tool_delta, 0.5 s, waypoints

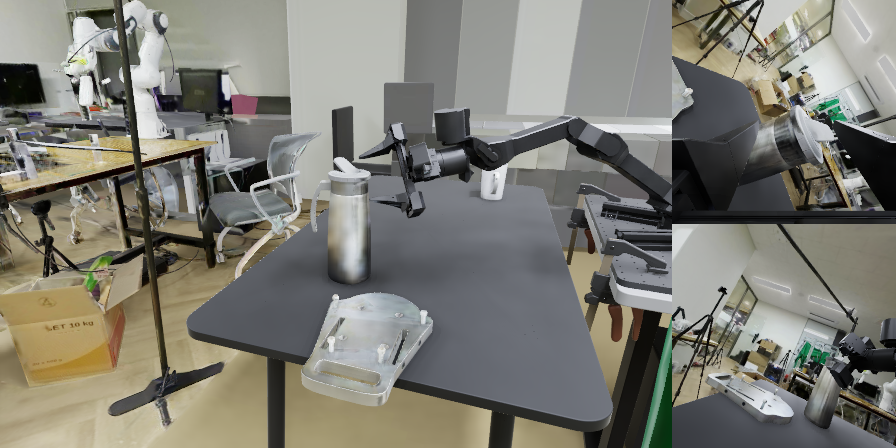R 65 197 840, -98 16 -14, -20 -85 49, 86. Camera 426, 0 33 94, 100 1 0

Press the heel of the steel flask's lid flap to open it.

R512519476499500500500
